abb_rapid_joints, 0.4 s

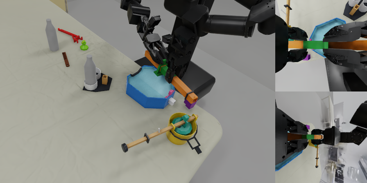R joints -12 -24 56 -123 -13 33 20, 268 199 229, 16 93 -33, 99 -17 1, 20. L joints -95 74 -123 -145 -3 63 -61, 286 301 184, 1 9 -100, -98 17 0, 33. Camera 989 687 865, -52 -46 -72, -75 65 13
T_ROB_R: MoveAbsJ [-11.7,-24.3,55.6,-122.7,-12.6,32.5,20.3], vmax, fine, tool0;
T_ROB_R: g_MoveTo 19.8;
T_ROB_L: MoveAbsJ [-94.8,74.5,-122.5,-144.6,-3.1,62.5,-60.6], vmax, fine, tool0;
T_ROB_L: g_MoveTo 32.8;

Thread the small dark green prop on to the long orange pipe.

T_ROB_R: MoveAbsJ [-14.7,-17.5,58.0,-117.4,-11.2,34.2,19.4], vmax, fine, tool0;
T_ROB_R: g_MoveTo 0.0;
T_ROB_L: g_MoveTo 0.0;
